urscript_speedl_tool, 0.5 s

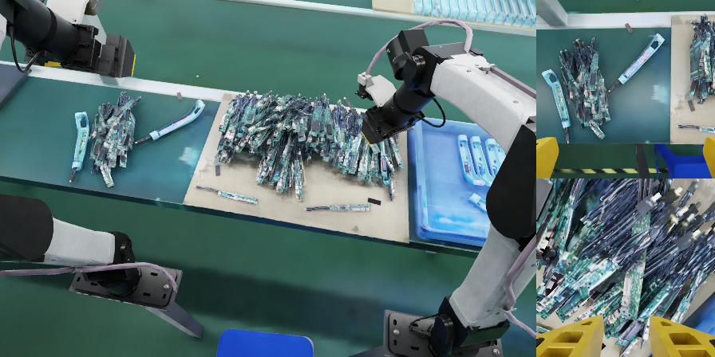R 239 593 470, -12 97 22, 87 0 49, 28. L -289 390 458, 6 86 50, 99 3 -17, 94. Camera 718, 0 86 51, 100 0 0

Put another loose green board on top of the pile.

speedl(in_tool([-0.074, -0.111, -0.018, 0.11, -0.01, -0.71]), a=5) # right
rq_move(165) # right
speedl(in_tool([0.000, 0.000, 0.000, 0.00, 0.00, 0.00]), a=5) # left
rq_move(0) # left
